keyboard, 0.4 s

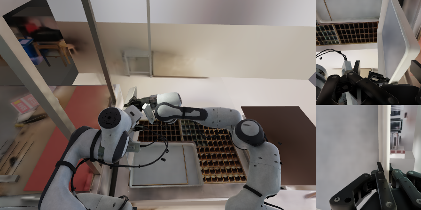R -197 739 668, -95 29 9, -29 -96 4, 11. L -137 677 454, 2 88 47, -100 0 3, 88. Camera 1067, 0 74 68, 100 0 0

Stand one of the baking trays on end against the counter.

R> a47 s11 q5 x10
